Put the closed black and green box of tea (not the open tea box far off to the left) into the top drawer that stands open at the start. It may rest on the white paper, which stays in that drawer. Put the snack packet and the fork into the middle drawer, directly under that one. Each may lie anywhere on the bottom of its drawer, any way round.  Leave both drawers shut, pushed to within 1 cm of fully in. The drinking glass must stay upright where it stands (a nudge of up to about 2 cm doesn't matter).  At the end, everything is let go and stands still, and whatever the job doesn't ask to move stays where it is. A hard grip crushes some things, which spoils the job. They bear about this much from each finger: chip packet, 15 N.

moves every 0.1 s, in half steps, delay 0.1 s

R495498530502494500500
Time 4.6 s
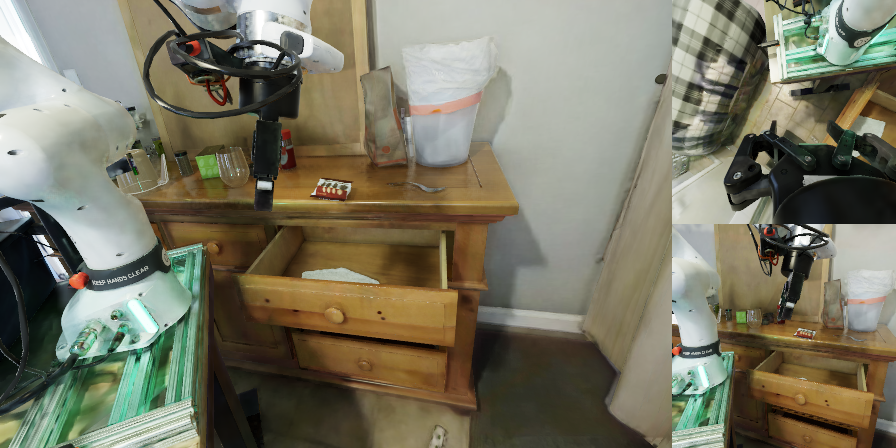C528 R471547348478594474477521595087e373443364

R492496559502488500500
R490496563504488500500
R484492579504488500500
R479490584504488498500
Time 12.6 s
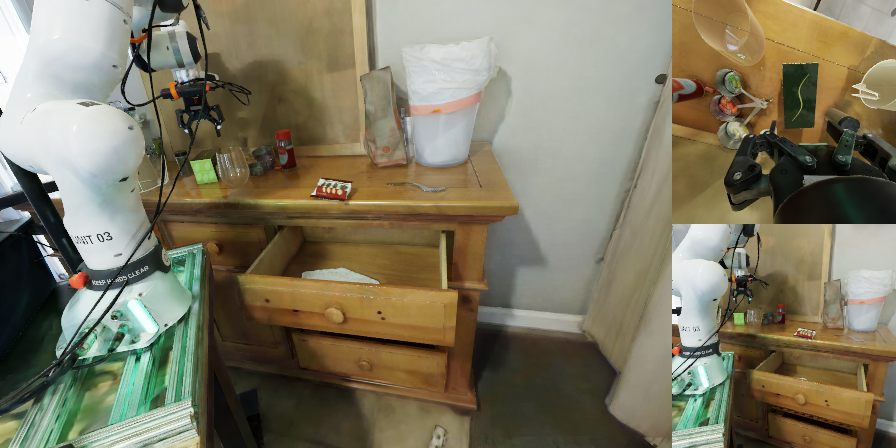C528 R382561532499600498400499496087e415461423

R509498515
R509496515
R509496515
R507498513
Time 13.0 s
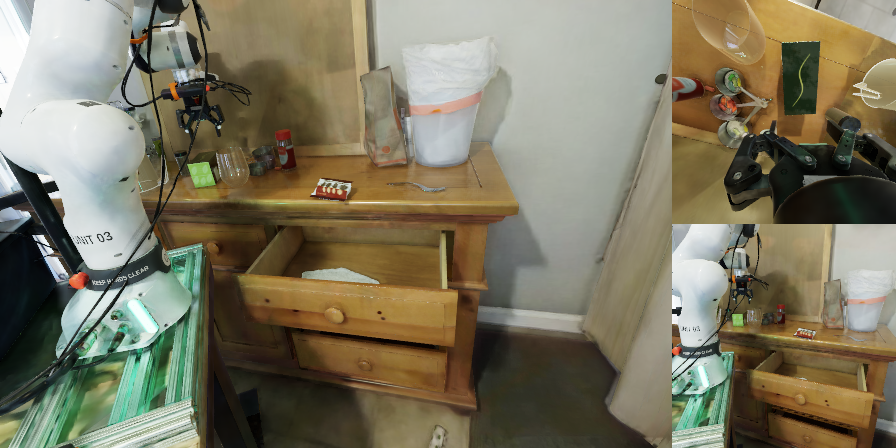C528 R382561533499600499400499496087e415461423

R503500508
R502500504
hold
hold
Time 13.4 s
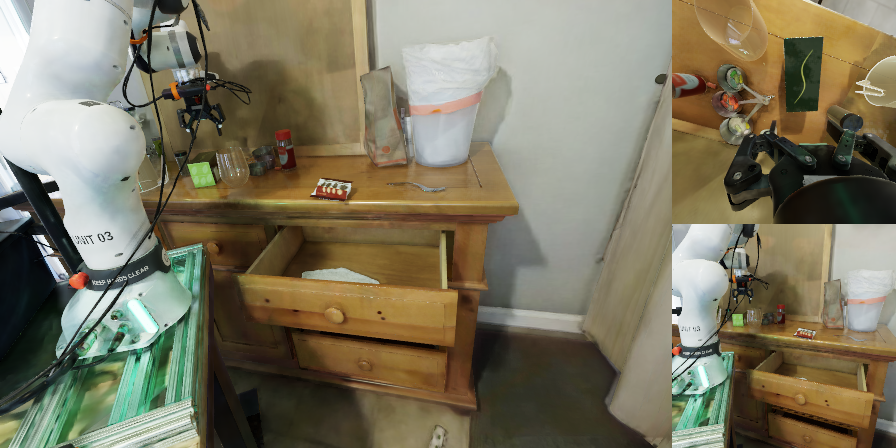C528 R383560534500600500400500495087e414461423

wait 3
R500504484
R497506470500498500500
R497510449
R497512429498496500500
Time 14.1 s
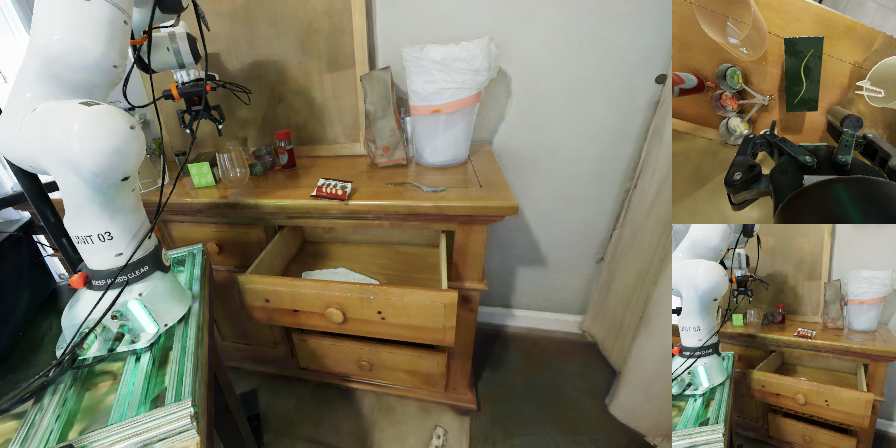C528 R382562534500600500400500494087e414460423

R501510414498496500500
R499506405500496500500
R501510412
R500516420
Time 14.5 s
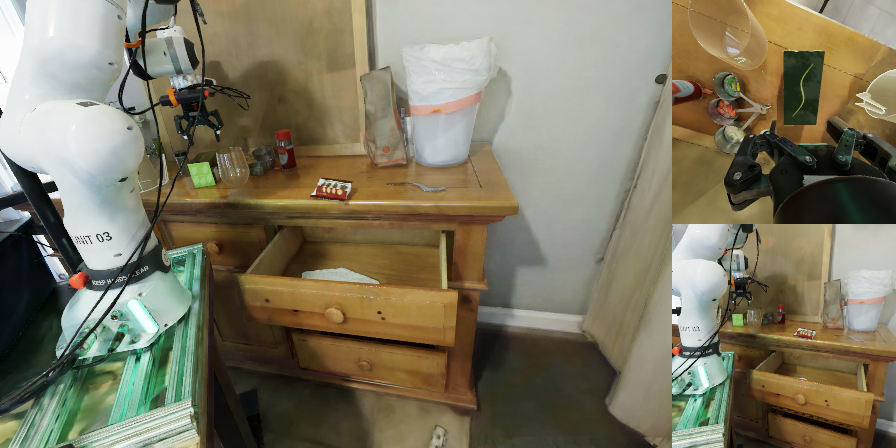C528 R382565526501600500400501491087e414457419

R500524436
R499532452
R500538464
R501542472
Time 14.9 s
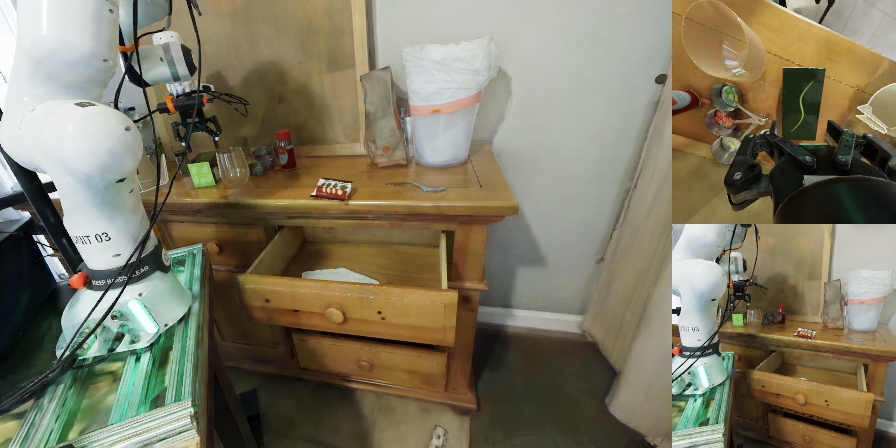C528 R381569521501600500401501490087e414455416

R502532478
R502532484
R501530488
R503530488
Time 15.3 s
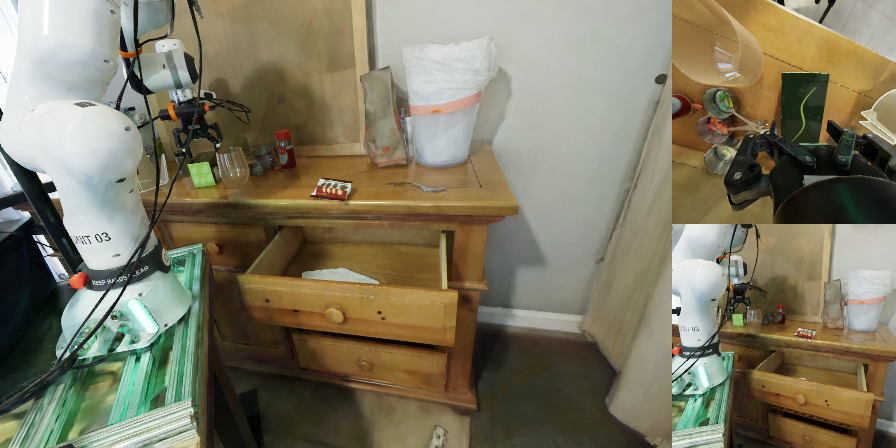C528 R381573520500600500401500490087e415456417

R501528488
R501526490
R499524490
R499524490
